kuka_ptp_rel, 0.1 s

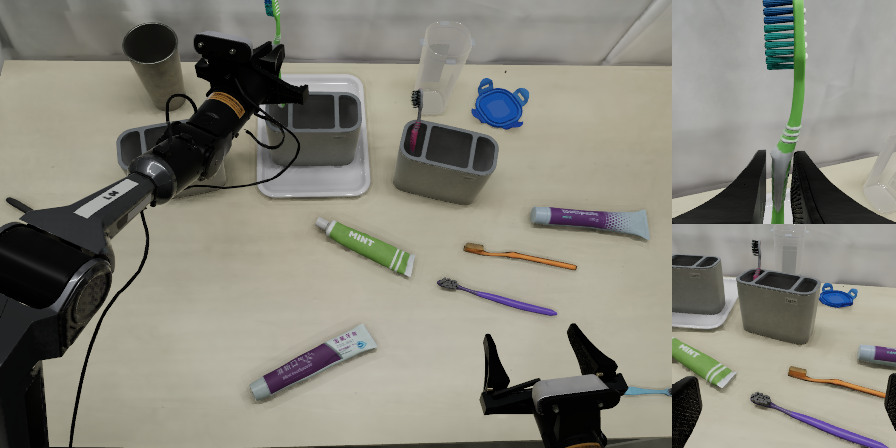R joints 7 0 0 -5 21 2, 177 -277 189, 95 13 -29, 15 -99 4, 99. L joints -23 123 -84 2 -21 -12, 574 64 226, 91 -37 -21, -35 -93 14, 11. Camera 0 -8 879, 43 -3 -90, 2 -100 5

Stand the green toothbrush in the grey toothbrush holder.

L: PTP_REL {A1 -0.09, A2 1.07, A3 0.96, A4 -0.32, A5 -2.06, A6 0.27}
L: GRIP(0.0)
